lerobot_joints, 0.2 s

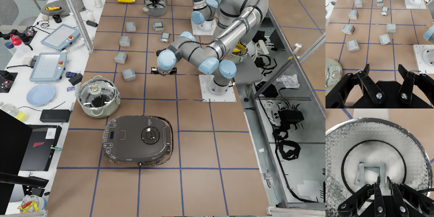R joints 47 -66 110 -134 -89 -92, 499 -652 28, -1 0 -100, 76 -65 0, 28. L joints -47 -87 -105 -99 68 137, 426 452 256, 0 -50 -87, -100 -1 0, 88. Camera 469 1124 1033, -4 -48 -87, -100 0 5
{"right_j1.pos": 47.4, "right_j2.pos": -66.3, "right_j3.pos": 109.5, "right_j4.pos": -134.1, "right_j5.pos": -88.8, "right_j6.pos": -92.5, "right_grip.pos": 31, "left_j1.pos": -47.1, "left_j2.pos": -86.7, "left_j3.pos": -105.0, "left_j4.pos": -99.1, "left_j5.pos": 68.4, "left_j6.pos": 136.6, "left_grip.pos": 100}

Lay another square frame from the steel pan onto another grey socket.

{"right_j1.pos": 47.4, "right_j2.pos": -66.3, "right_j3.pos": 109.5, "right_j4.pos": -134.1, "right_j5.pos": -88.8, "right_j6.pos": -92.5, "right_grip.pos": 0, "left_j1.pos": -47.1, "left_j2.pos": -86.7, "left_j3.pos": -105.0, "left_j4.pos": -99.1, "left_j5.pos": 68.4, "left_j6.pos": 136.6, "left_grip.pos": 100}
